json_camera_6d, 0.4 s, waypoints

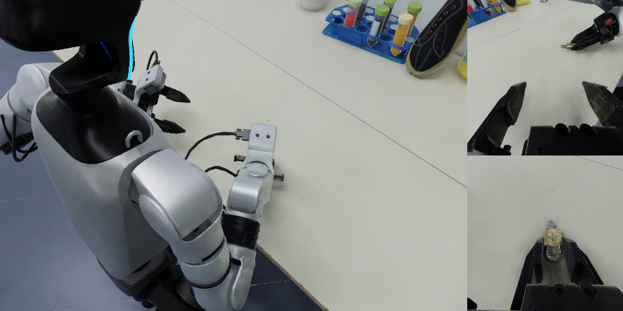R 59 5 830, 12 -27 96, 99 13 -9, 23. L -111 -89 843, 90 30 33, -5 80 -59, 82. Camera 669, 0 -61 -79
{"right": {"position": [0.059, 0.005, 0.830], "rotation": [0.101, -0.954, -0.281, 0.987, 0.131, -0.092], "gripper": 0.023}, "left": {"position": [-0.111, -0.089, 0.843], "rotation": [0.440, -0.517, -0.734, -0.049, 0.802, -0.595], "gripper": 0.082}}

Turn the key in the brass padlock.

{"right": {"position": [0.058, -0.016, 0.806], "rotation": [-0.084, -0.958, -0.275, 0.996, -0.075, -0.046], "gripper": 0.000}, "left": {"position": [-0.100, -0.092, 0.840], "rotation": [0.427, -0.666, -0.612, -0.073, 0.649, -0.757], "gripper": 0.082}}
